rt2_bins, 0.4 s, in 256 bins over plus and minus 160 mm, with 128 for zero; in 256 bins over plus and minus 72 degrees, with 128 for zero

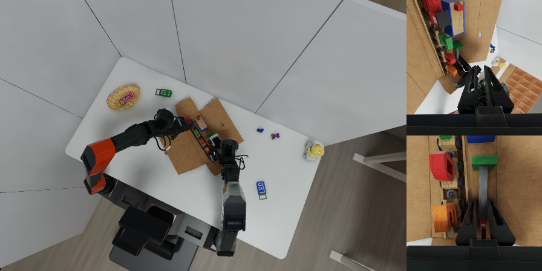R 405 -109 17, 37 50 -78, 79 -61 -2, 16. L 414 19 158, 49 -59 -64, 58 -33 75, 11. Camera 224 -130 1103, 19 8 -98, 41 -91 0

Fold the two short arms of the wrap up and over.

0 110 108 165 129 124 125 255 167 193 113 160 93 81 255
